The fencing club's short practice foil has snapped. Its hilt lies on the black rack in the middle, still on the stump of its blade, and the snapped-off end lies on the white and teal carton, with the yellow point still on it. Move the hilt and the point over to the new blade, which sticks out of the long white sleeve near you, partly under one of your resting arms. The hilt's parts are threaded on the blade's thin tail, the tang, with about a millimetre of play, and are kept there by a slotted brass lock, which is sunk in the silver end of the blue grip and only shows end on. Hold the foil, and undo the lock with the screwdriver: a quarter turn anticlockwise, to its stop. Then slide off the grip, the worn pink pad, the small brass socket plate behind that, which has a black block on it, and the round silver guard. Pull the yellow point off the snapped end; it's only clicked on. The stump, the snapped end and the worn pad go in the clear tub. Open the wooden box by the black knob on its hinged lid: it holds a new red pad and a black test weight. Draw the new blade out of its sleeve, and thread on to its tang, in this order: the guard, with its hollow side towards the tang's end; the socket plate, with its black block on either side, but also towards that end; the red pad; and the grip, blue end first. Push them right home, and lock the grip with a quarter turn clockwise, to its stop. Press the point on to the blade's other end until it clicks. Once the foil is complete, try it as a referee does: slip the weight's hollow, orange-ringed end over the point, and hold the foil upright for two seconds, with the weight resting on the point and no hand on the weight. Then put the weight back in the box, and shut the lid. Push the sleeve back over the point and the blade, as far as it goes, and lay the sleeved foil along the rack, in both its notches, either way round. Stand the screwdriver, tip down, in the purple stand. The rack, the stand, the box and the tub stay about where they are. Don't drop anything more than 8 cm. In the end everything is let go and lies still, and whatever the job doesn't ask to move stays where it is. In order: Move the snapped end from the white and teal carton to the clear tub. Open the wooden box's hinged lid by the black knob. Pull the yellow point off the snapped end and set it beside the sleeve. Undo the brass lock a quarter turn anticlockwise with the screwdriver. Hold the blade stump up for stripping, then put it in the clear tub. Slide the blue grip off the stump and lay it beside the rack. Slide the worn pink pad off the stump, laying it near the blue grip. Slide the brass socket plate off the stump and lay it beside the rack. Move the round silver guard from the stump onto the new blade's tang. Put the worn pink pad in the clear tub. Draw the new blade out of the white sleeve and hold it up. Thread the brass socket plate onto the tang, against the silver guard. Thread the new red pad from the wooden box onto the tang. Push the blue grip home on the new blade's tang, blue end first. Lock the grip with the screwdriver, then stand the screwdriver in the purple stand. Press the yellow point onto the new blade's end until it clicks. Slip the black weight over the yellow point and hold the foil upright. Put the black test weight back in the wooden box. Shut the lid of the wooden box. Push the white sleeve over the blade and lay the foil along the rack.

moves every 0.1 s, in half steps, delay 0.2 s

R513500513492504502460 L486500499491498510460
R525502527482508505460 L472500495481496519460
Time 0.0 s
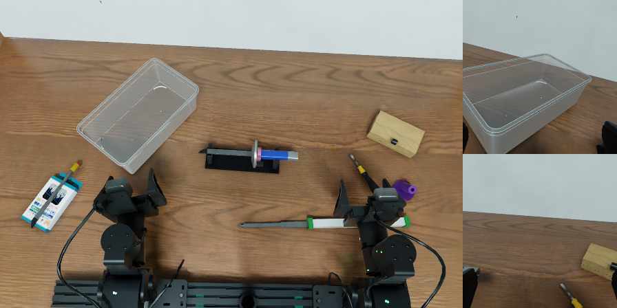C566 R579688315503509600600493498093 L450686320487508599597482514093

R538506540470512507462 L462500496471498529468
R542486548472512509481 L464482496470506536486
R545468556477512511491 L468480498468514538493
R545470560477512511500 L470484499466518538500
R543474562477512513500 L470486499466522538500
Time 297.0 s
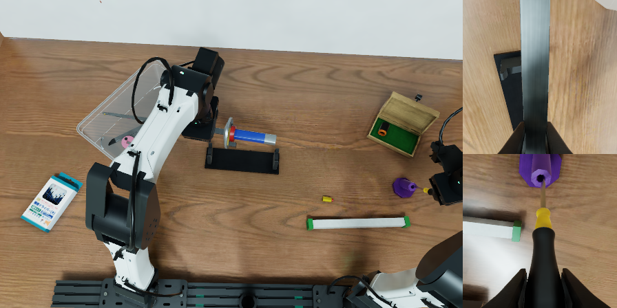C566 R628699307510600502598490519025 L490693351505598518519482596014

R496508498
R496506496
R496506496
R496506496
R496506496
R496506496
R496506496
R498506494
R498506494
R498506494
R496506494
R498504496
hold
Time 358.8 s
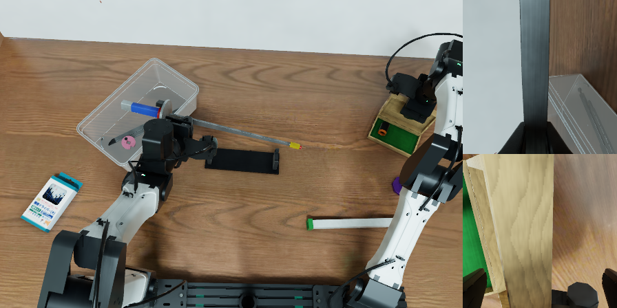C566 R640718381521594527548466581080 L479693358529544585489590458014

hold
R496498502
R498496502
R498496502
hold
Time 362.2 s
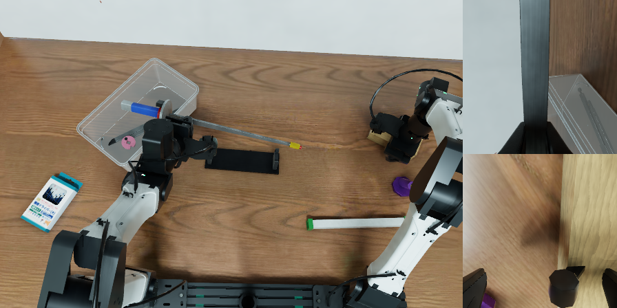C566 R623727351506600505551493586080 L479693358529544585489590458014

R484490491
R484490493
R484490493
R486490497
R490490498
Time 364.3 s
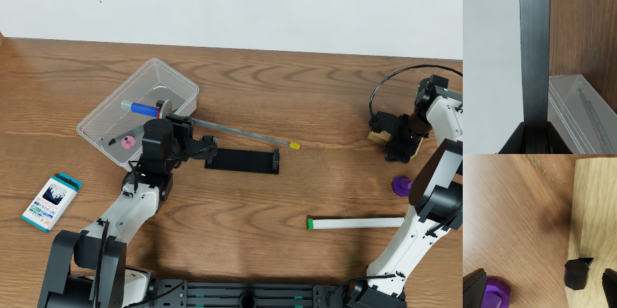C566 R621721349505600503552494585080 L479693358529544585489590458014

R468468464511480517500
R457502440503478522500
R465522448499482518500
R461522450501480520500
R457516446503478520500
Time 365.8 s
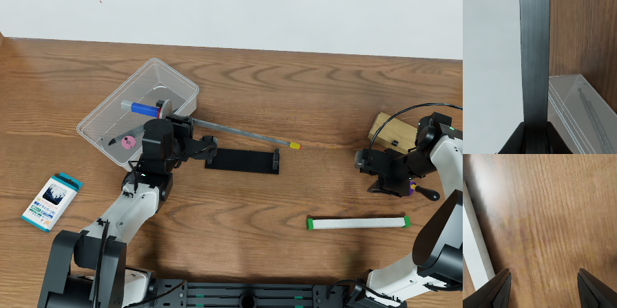C566 R594713319470595505523502597046 L479693358529544585489590458014

R458508452505480520500
R451510446503478522500
R441512435503476526500
R451510450503480522500
R458520462503482518500
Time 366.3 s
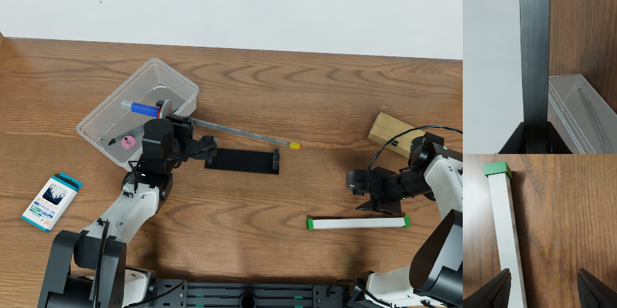C566 R585713308458591503510501599046 L479693358529544585489590458014

R460530470503484516500
R463534472503486514500
R467530476503488512500
R477520483502492510500
R484520491500494508500
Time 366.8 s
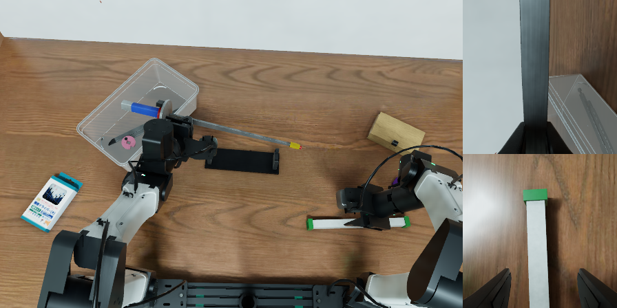C566 R577717300449586500502501600046 L479693358529544585489590458014

R486522497500496506500
R488526495498496506500
R488526493496496506500
R488528493496498506500
R486530491494498504500
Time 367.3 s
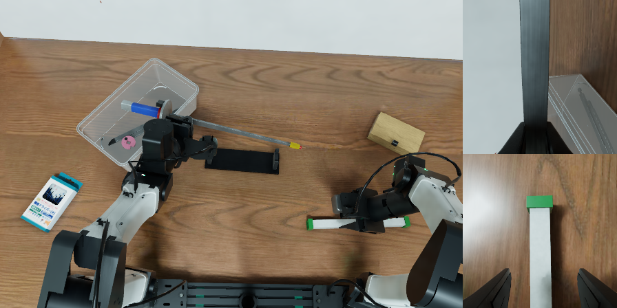C566 R575720300448585501500498600046 L479693358529544585489590458014

R487528489492498506500
R489522489490498506500
R492520490490500506500
R492518490492500504500
R492516492492500504500
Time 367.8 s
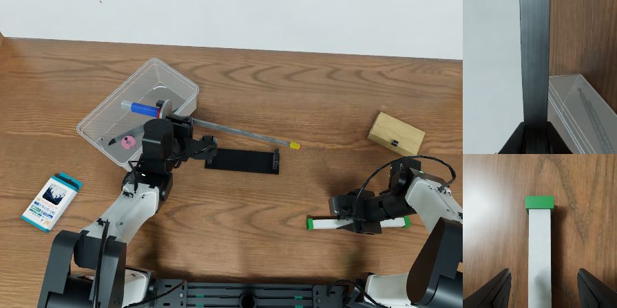C566 R574722300448585502498497600046 L479693358529544585489590458014

R494516490492500504500
R494514492492500504500
R496512492494500504500
R496508496
R498504498
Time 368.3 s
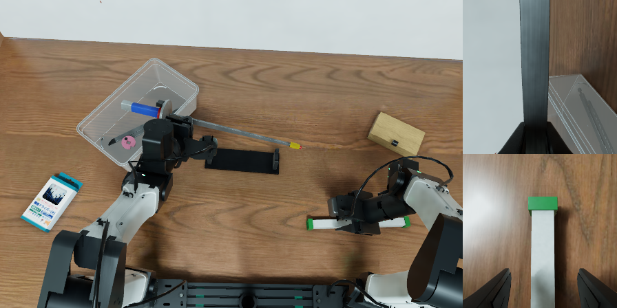C566 R574724299447585500498499600046 L479693358529544585489590458014

hold
hold
hold
R496516500
R492530500
R486540499
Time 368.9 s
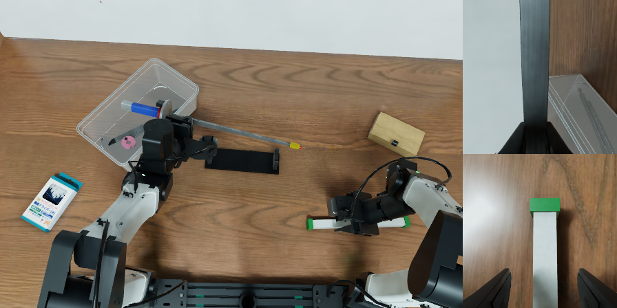C566 R573725299446584500498499600046 L479693358529544585489590458014

R484542497
R486536497
R488530495494502502500
R492516496
R496506498
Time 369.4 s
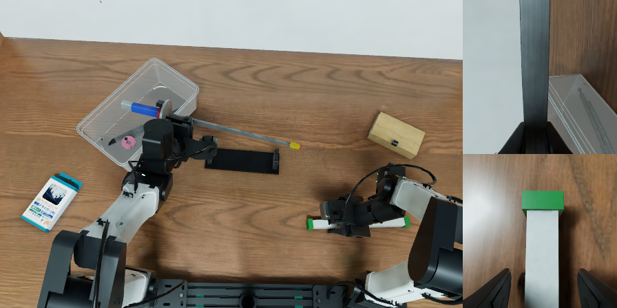C566 R571733299447585500497499600046 L479693358529544585489590458014

hold
hold
hold
hold
R500500498500502498462
R500500498500502498462
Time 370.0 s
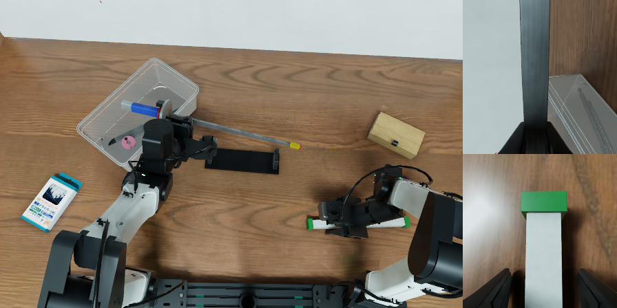C566 R570734299446584499498500600046 L479693358529544585489590458014

R500500498500500498482
R502500498500500498489
R502500498500500498489
R502500498500500498489
hold
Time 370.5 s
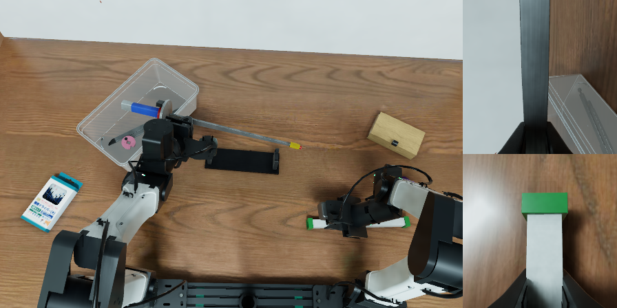C566 R570734299445584499499500600020 L479693358529544585489590458014

hold
R501476512506500498490
R497452524512500495490
R481418527512500497490
R468394532512500497490
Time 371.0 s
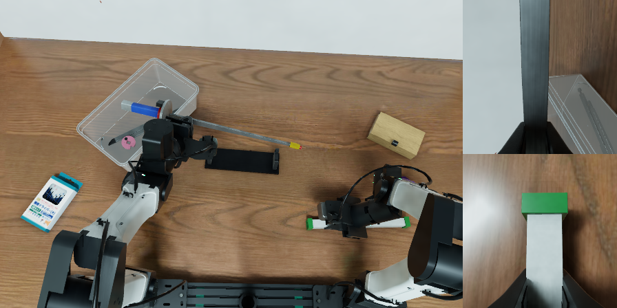C566 R570733299446584499498500600020 L479693358529544585489590458014

R462382550508504500490
R465376564506510502490
R486398581498520504490
R503416592490526506490
R512438587488526509490
